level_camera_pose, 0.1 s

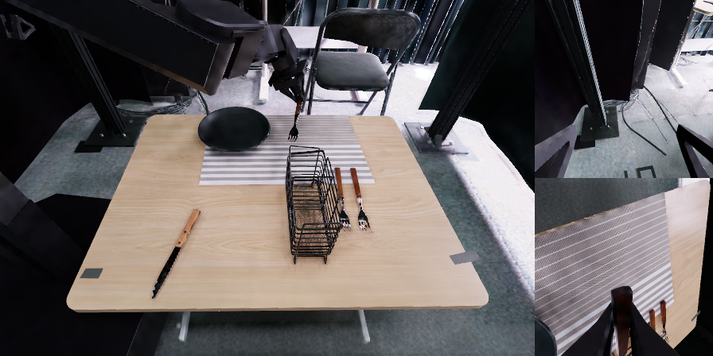R 100 426 683, 47 88 -8, 84 -48 -25, 14. L -806 349 958, 12 35 93, 99 -2 -12, 99. Base. Camera 534, 1 74 67, 100 -2 0
R525606421547588492584452475014 L298587490512535593599498488099 B500500500

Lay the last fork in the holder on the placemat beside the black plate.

R524610423547588491586452480000
